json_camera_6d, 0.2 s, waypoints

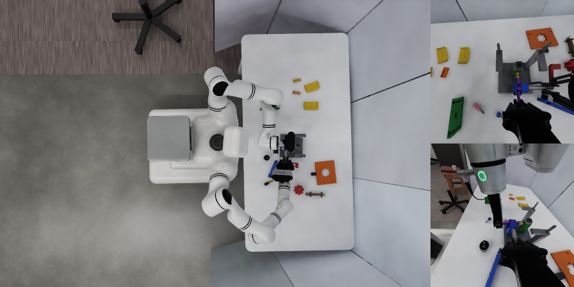R 367 82 1930, 17 -68 71, 98 3 -21, 13. L 328 8 1953, 27 3 96, -2 100 -2, 6. Camera 2007, 0 -3 -100
{"right": {"position": [0.367, 0.082, 1.930], "rotation": [-0.121, -0.729, -0.674, 0.978, 0.030, -0.208], "gripper": 0.013}, "left": {"position": [0.328, 0.008, 1.953], "rotation": [0.963, 0.014, -0.270, -0.021, 0.999, -0.025], "gripper": 0.006}}

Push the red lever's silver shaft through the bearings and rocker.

{"right": {"position": [0.368, 0.080, 1.930], "rotation": [-0.120, -0.728, -0.675, 0.977, 0.032, -0.209], "gripper": 0.000}, "left": {"position": [0.327, 0.009, 1.953], "rotation": [0.963, 0.015, -0.269, -0.022, 0.999, -0.025], "gripper": 0.000}}
